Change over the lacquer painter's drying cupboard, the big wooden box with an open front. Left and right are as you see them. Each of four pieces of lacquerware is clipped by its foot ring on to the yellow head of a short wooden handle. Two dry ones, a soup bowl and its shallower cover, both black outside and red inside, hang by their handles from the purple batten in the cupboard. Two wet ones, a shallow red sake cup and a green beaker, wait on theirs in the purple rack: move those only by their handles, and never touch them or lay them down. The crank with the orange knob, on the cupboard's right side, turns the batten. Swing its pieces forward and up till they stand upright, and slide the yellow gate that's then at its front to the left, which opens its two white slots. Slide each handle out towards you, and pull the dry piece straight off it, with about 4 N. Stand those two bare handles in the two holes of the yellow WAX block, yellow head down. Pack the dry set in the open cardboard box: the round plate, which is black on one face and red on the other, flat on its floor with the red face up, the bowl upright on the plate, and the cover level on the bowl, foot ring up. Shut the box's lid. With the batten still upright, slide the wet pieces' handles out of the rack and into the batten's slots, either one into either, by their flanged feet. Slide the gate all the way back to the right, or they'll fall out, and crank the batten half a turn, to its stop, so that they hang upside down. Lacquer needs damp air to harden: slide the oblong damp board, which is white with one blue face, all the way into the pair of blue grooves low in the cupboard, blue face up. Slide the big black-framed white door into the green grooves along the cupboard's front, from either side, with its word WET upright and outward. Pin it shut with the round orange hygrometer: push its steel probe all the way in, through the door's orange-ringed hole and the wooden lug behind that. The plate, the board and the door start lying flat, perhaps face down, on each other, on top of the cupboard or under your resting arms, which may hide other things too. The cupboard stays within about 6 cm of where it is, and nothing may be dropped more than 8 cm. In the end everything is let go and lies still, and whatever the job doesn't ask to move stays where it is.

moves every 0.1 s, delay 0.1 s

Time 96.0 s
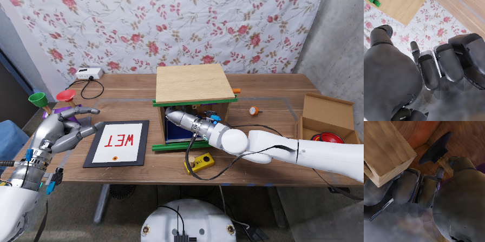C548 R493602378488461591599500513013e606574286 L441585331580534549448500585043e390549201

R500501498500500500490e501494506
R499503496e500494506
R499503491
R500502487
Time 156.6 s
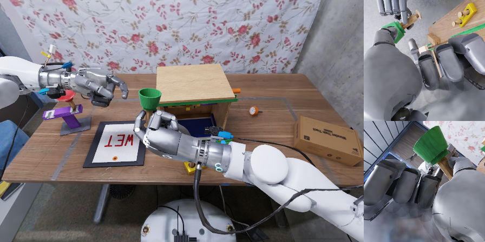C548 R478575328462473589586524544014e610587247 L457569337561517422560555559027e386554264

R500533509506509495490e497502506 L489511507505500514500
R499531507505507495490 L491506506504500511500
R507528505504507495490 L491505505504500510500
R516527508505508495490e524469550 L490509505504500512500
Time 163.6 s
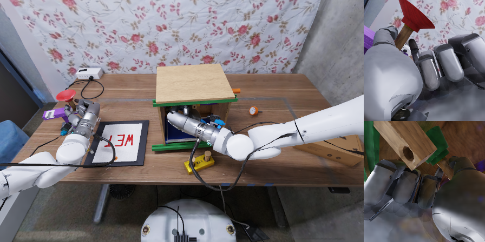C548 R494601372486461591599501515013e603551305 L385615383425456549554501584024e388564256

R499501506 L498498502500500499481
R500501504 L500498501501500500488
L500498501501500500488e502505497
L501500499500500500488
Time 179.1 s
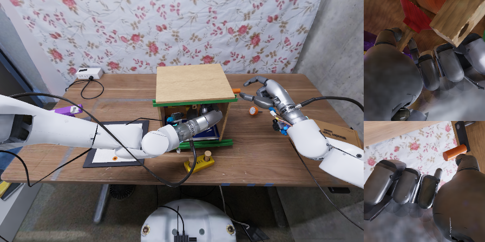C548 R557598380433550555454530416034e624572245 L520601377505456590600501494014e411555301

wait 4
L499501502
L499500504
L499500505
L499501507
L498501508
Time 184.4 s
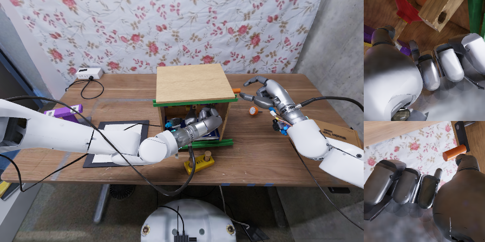C548 R557598380433550555454530416035e624572245 L519602371504456590600501496034e409555300

L488514478499490499500
L487515479500489499500
L494512483499493500500
L493509490500494500500
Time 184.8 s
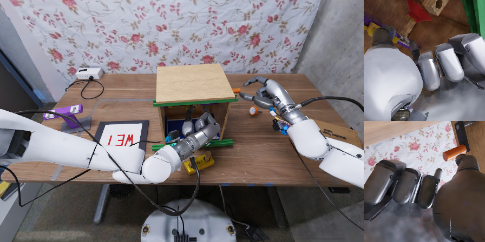C548 R557598380433550555454530416035e624572245 L513606365491456590599501510034e410560297

L489506496502494500500
L489506496502495500500
L490505497502495500500
L493505498501496500500
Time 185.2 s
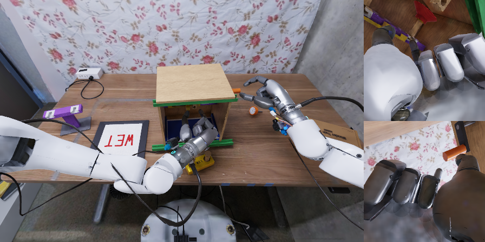C548 R557598380433550555454530416035e624572245 L509609363484454588598500518034e411563296

L497503499e504499504
L496500501501498501500e505497506
L495499502503497501500
L494501502503497501500
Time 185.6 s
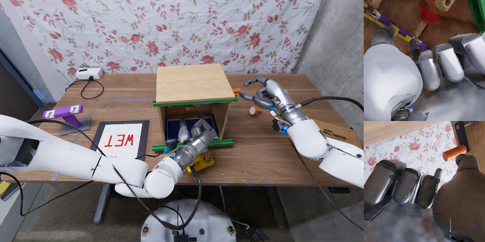C548 R557598380433550555454530416035e624572245 L507610362481453586598500522034e412564296

L494502501502497500500
L496501501
hold
hold
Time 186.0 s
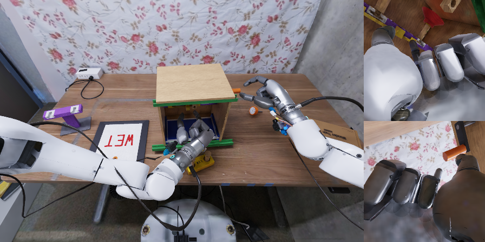C548 R557598380433550555454530416035e624572245 L505610363478451584597500525034e413565296

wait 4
L499499509
L499499518501499500500
L499499521
L501499518
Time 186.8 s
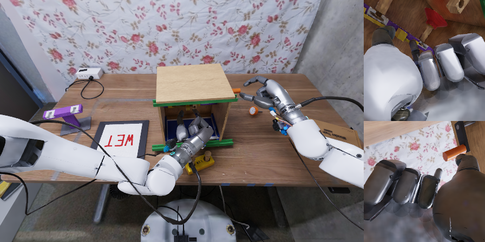C548 R557598380433550555454530416035e624572245 L505610367477450584596500526034e413565297

L506499511
L510499506
L514499503
L513499503
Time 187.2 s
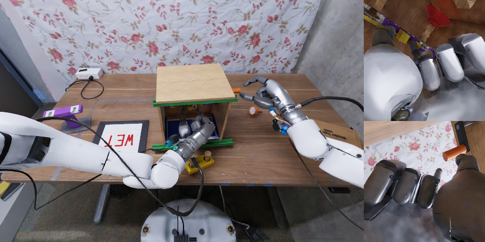C548 R557598380433550555454530416035e624572245 L507610370477450584596500526034e416565298

L509499503
L506499502
L506499502
L507499502
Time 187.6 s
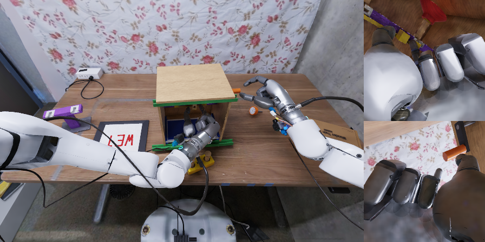C548 R557598380433550555454530416035e624572245 L511610371477450584597500526034e419566300

L506499502
L506499502
L507499502
L504499502
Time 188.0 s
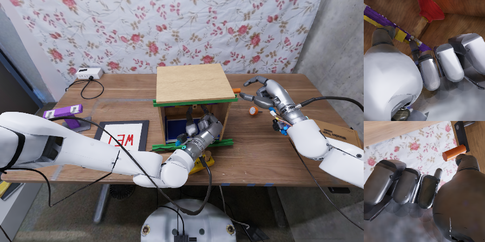C548 R557598380433550555454530416035e624572245 L513610371477450584596500526034e420567300

L501499501
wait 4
R494503502500502500500 L498499497
R488506504500503500500 L494500493
R484506506 L493500483
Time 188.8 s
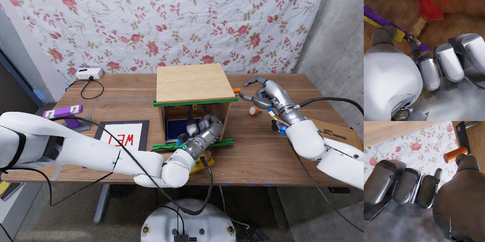C548 R556599380434551556452530417035e623573245 L513610370477450584596500526034e420567300

R487505508 L494502475
R492504507501500500495 L499503466
R495503505500500500495 L501503462
R497502503 L502503465
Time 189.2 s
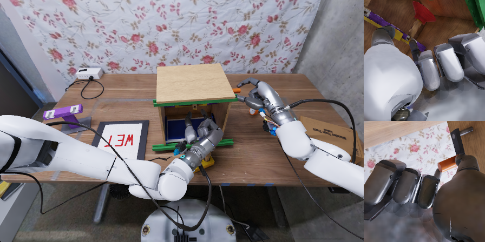C548 R552601383434550556452530418033e620577247 L512609361477449583596500527034e418568298

R499500502500500500489 L502503465
R500500501500500500495 L502503463e497514486
R500499501500500500489 L504504459e498517483
R500499501500500500489 L500504474492497498500
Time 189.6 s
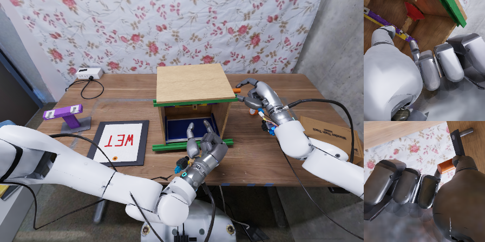C548 R551602383434550556452530418025e619578248 L513609347477449583597500526035e418572295

R500499500501500500489 L498503489486495496500
R500500500501500500495 L497498496485493494500
R500500501500500500495 L496498496484492493500e494510485
R500500501500500500495 L495499494483492493500e492513481
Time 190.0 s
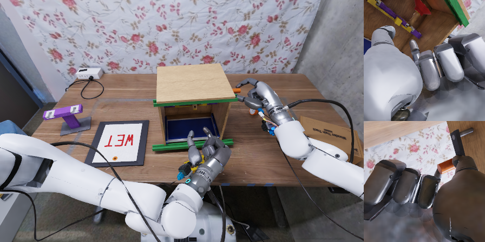C548 R551602383434550557452530418025e619578248 L513611342469467589594500533035e417575292

R500499500500500500505 L492501494483492492500
R500500496 L491500494484492491500
R501500492 L490500494484492491500
R501501489 L489501492484491491500e494510483
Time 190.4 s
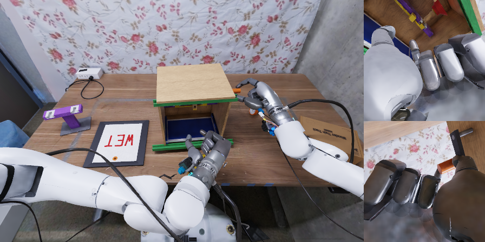C548 R551602383434550557452530418025e619578248 L510612340458490590591500542035e416578287

R501502488 L488501492485491490500e494512480
R501504487 L486504491485490489500
R501506487 L485503493486490489500
R500509488 L485503492486490489500
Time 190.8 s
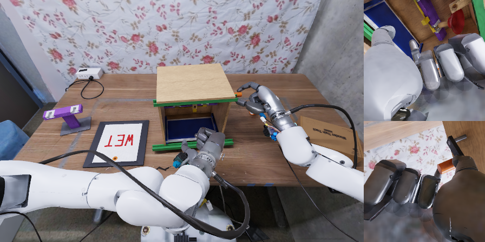C548 R552603378434550556452530418025e620577244 L505614336447520583584498554035e413580281

R500511488 L484503492487490489500e490504483
R500514489 L483503492487490489514e488504480
R500517490 L482505491487489488514
R500520494 L482504493488489488507
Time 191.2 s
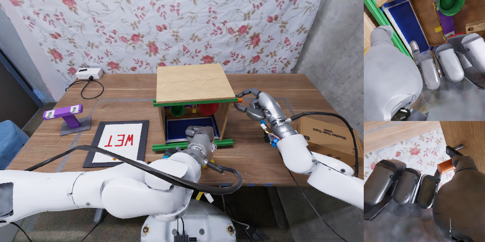C548 R552607374435550557452531418025e620577242 L499615332442544569575497566044e408580276

R500523497 L482506492489489488500
R499523501 L482505493490488488500
R499520505 L482506492489488488500
R499516508 L482506494490488487500
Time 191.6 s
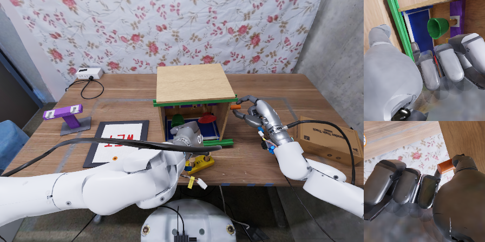C548 R552615374434550557452530418025e618580243 L493618329442564551563496578047e402578270

R499514510 L481505496492488487500e482490479
R499511512 L481506496492487487500e484490479
R499509512 L481506496492487487500
R499506512 L482506499493486488500
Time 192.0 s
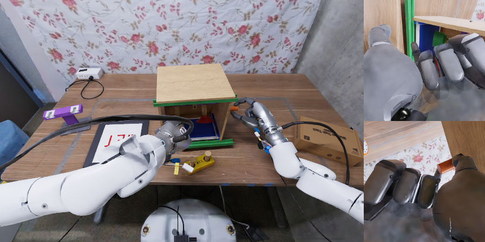C548 R552620377434550557452530418025e614583246 L486620328449580532548495588047e396573263

R499504512 L482506500493486488500
R499502512 L484506501494486487500
R499501511 L482505503495486488500
R499500508 L484506505495486488500
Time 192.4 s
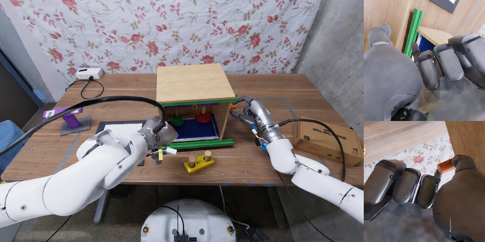C548 R551622382434550557452530418025e612585249 L480622328461591516529496596047e391568258

R500499505 L484506507496485488500
R500499504 L485505510497485488500
R500499505 L485506511497485488500
R500499504 L486506515498484488500e500504489
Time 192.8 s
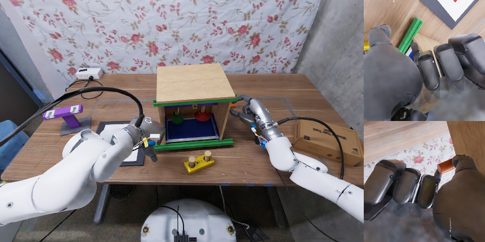C548 R551622384434550556452530417025e612586251 L475623332477597504508498600048e388565255

R500499503 L487506517498484488500e503509489
R501499500500501500519 L489506520498484487500
R501499498500501500520 L489505523500484488500
R500499498500500500509 L490505527501484488500
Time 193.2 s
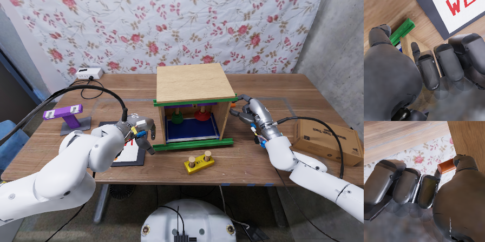C548 R551622384434550556452530418028e611586251 L471625338492600498488501599048e389566252

L492507528500484488500
L491508532501484488500
L492508534501484488500
L494507521500490493500
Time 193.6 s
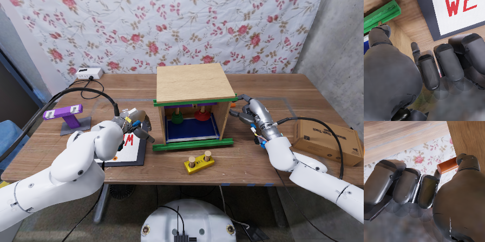C548 R551622384435550557452530418037e611586250 L468627350510600501467502594048e394575250

L495507522501491493500e519522495
L494509529502489491500e524526495
L493510525501490492500
L493511525501491492500
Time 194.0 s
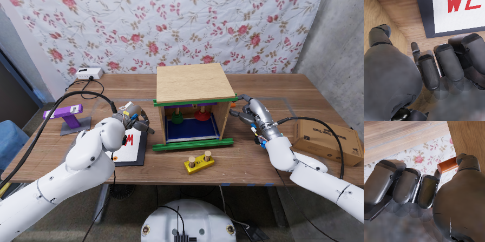C548 R551622384435550557452530418038e612586250 L465630361521598506453505588048e402584249

L493512530503490491500
L491514530503490491500
L490516528502491491500
L488516526502492492500
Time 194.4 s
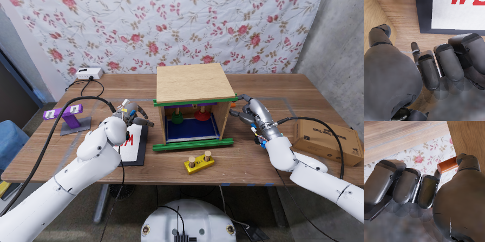C548 R551622384435550557452530418038e612586250 L462634374533593514442508581048e411591250

L488515522502494493500
L491512518502495495500
L494508512501496497500
L496507509500498497500
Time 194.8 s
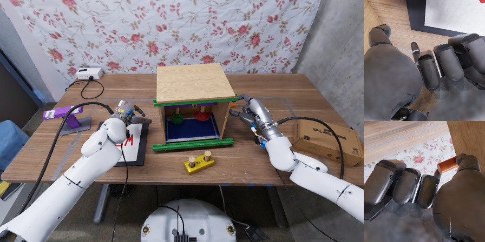C548 R551622383435550557452530418038e612586250 L457639382539590520436511576048e417595250

L496506508501499497500
L494506507501498498500
L496506505501498498500
L498506504
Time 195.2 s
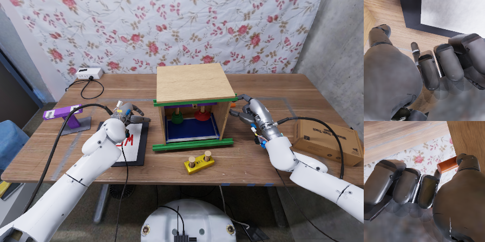C548 R551622383435550557452530418038e612586250 L456641385541588523435511575048e418596251

L497506504500499498500
L497506505500499498500
L497504505501499498500
L499502503
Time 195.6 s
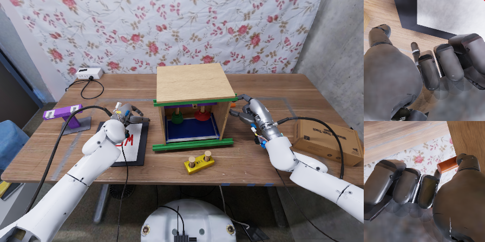C548 R551622383435550557452530418038e612586250 L454643388543587524433512574048e420596251

hold
L502502499
L502501499
L502501499
L502501499
L502501499
L502501499
L501501499
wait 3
L503509500
L504516501
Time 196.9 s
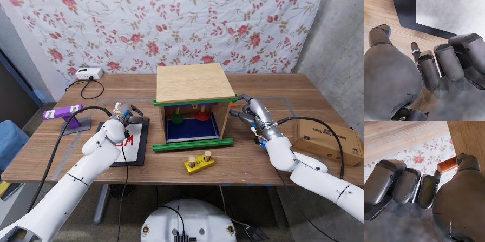C548 R551622383435550557452530418038e612586250 L454643388544586525433512573048e420597252

L503518500
L501514500
L500508498
L500505495
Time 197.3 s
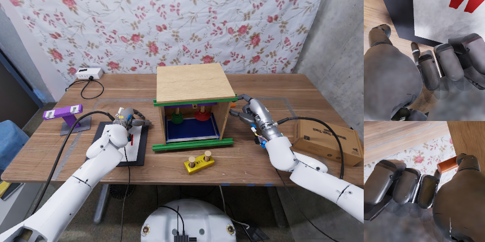C548 R551622383435550557452530418038e612586250 L455649388544586525433512574048e422597251

L500504482
L500504469
L498504465
L497504466
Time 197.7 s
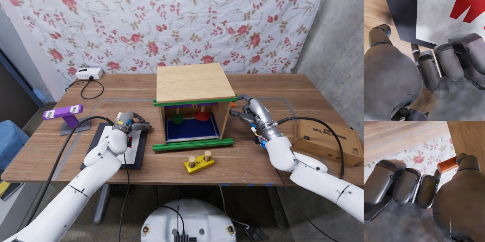C548 R551622383435550557452530418038e612586250 L456649381544586525434512574048e421597245

L496504469
L497504470
L497504472
L497504473
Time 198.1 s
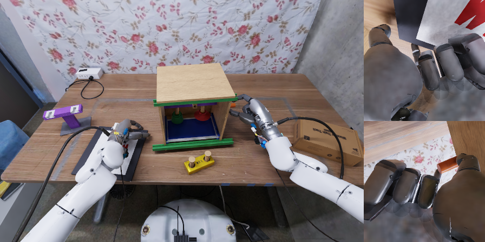C548 R551622383435550557452530418038e612586250 L456649370544586525434512574048e418596235

L497504475
L497504477
L498503484
L498503487
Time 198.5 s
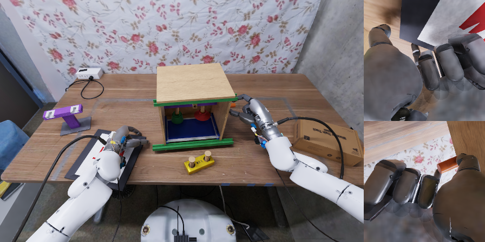C548 R551622383435550557452530418038e612586250 L455649362544586526433512574048e417595227

L498503487
L498503487
L498503491
L498503492
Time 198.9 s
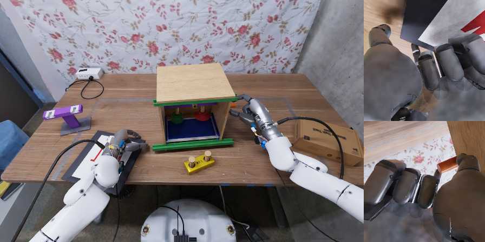C548 R551622383435550557452530418038e612586250 L455649358544586525433512574048e417594223

L499503491
L499503490
L499503490
L498503492
